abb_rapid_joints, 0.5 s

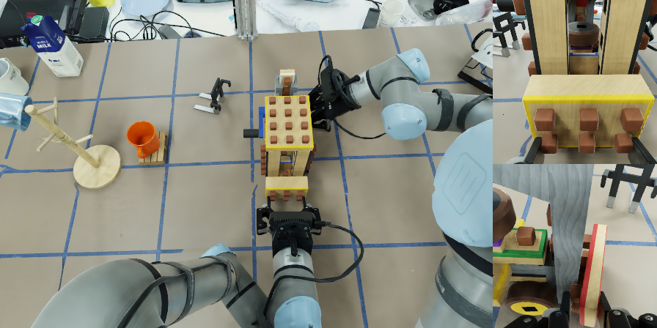R joints 82 -54 99 -130 -42 -103, 650 -132 57, 4 75 -66, 100 0 5, 27. L joints -142 -132 -121 31 131 -31, 416 -82 69, 87 -2 -50, -3 -100 0, 78. Camera 177 -20 802, 42 4 -91, -2 -100 -5
T_ROB_R: MoveAbsJ [81.5,-54.3,98.6,-129.5,-42.2,-102.6], vmax, fine, tool0;
T_ROB_R: g_MoveTo 27.0;
T_ROB_L: MoveAbsJ [-141.8,-131.6,-121.0,31.4,131.4,-30.5], vmax, fine, tool0;
T_ROB_L: g_MoveTo 77.7;

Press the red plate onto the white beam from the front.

T_ROB_R: MoveAbsJ [82.1,-56.9,105.3,-143.8,-44.4,-93.1], vmax, fine, tool0;
T_ROB_R: g_MoveTo 0.4;
T_ROB_L: g_MoveTo 37.6;
